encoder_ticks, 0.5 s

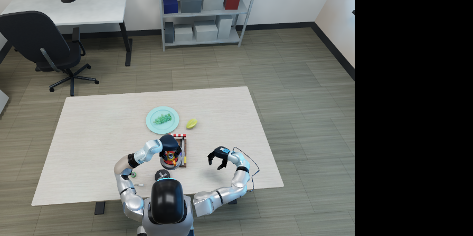R joints -48 -83 63 43 31 -65 31, 229 -259 150, -63 52 -58, 64 76 -1, 38, tips -56 58 113, -53 104 120, -62 49 36. L joints -85 38 -36 -16 3 21 -55, 237 -19 303, -20 0 -98, 24 -97 -5, 35, tips 3 60 124, 3 104 131, 42 42 54. Camera -154 -32 1215, 56 -3 -83, -7 -100 -1
1498,1105,2766,2540,2401,1312,2396,38,-56,58,113,-53,104,120,-62,49,36,1083,2482,1641,1870,2085,2283,1419,35,3,60,124,3,104,131,42,42,54

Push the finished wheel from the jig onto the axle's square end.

1498,1105,2766,2540,2401,1312,2396,43,-56,59,113,-52,103,120,-62,49,36,904,2383,1575,2183,2166,2350,1429,21,3,60,124,3,104,131,42,42,54
